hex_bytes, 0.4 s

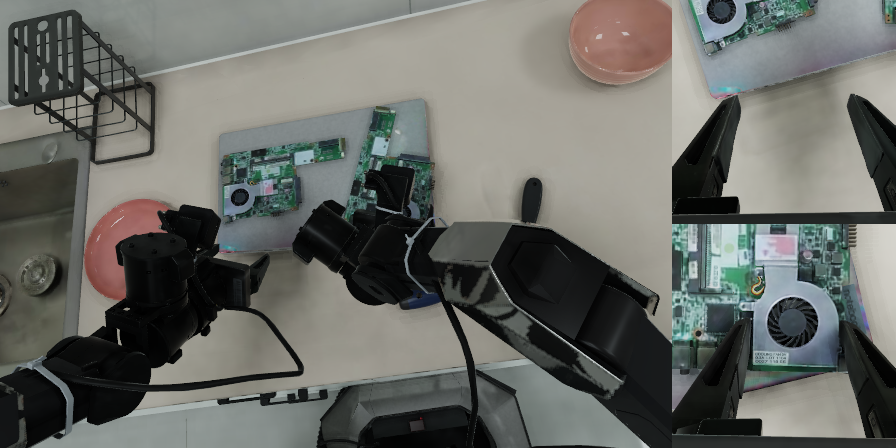R -32 681 247, 15 75 64, 97 1 -24, 51. L -242 597 179, 16 74 65, 97 -1 -24, 67. Camera 720, -17 93 34, 98 18 0

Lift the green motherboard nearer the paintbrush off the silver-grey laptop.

8127FC7F880F81181F60C800800800800800800608
